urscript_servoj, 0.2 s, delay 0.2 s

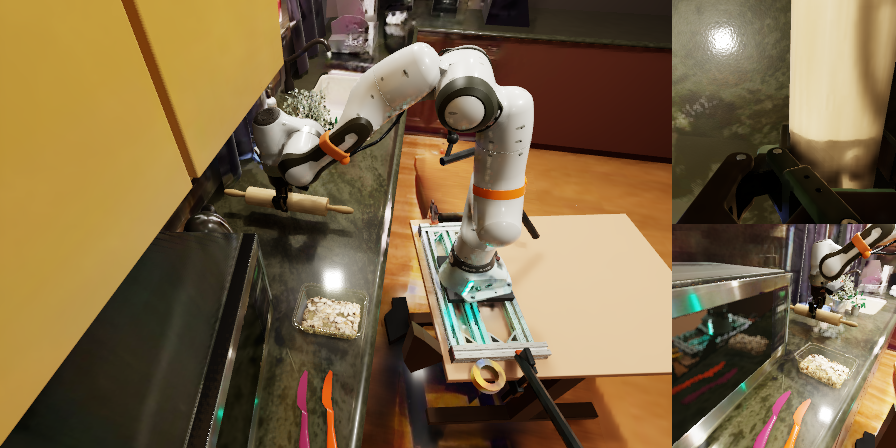R joints -12 12 -4 -118 -11 130 4, 553 -189 63, -4 -17 -99, 24 95 -17, 60. Camera 420 647 841, -2 -69 -73, -100 3 0
servoj([-0.2057, 0.2035, -0.0685, -2.0611, -0.1917, 2.2763, 0.0696])
rq_move(82)

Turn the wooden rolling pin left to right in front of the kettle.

servoj([-0.2011, 0.2149, -0.0764, -2.0436, -0.1690, 2.2583, 0.1591])
rq_move(199)
